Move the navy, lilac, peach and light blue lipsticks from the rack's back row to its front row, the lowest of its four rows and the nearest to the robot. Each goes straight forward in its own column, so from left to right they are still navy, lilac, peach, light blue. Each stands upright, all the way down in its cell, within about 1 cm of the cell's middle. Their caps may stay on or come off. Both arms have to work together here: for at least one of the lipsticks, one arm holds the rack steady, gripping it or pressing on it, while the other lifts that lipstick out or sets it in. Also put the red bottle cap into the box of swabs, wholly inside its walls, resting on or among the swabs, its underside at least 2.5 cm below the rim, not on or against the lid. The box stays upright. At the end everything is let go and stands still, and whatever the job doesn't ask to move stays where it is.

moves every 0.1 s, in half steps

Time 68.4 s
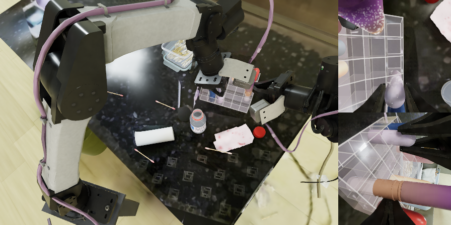C562 R537622329432538563473408527000 L520625326528595485460497408019

R515552480476508496500 L503492503
R515552480476508496500 L503492503
R515552480476508496500 L503494503
R515552480476508496500 L501496502
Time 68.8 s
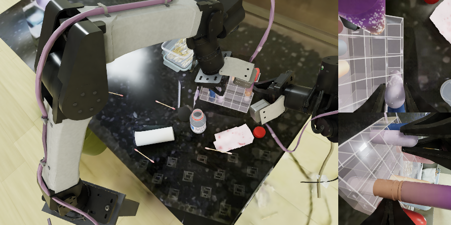C562 R537622329432538563473408527000 L520624327528595485460497408019

R515552480476508496500
R515552480476508496500
R515552480476508496500 L501504502
R515552480476508496500 L501510502
R515552480476508496500 L500516500
R515552480476508496500 L500520500
R515552480476508496500 L499522498
R515552480476508496500 L499522498
R515552480476508496500 L499520498
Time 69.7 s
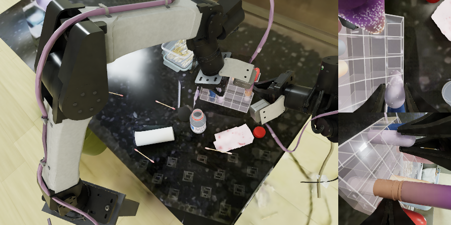C562 R537622329432538563473408527000 L520625327528595485460497408019

R513552478476508496500 L499516498
R515552480476508496500 L499514498
R515552480476508496500 L499512498
R513552478476508496500 L499506498
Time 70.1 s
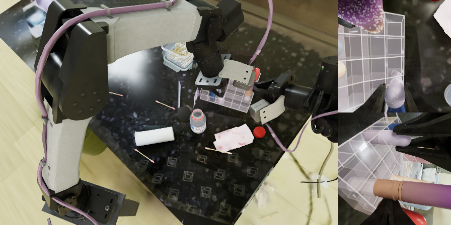C562 R537622329432538563473408527000 L520626327529595485460498408019

R513552478476508496500 L497504497
R513552478476508496500 L497504497
R513552478476508496500 L497504497
R513552478476508496500 L497504497498500501514
R513552478476508496500 L497504497498500501513
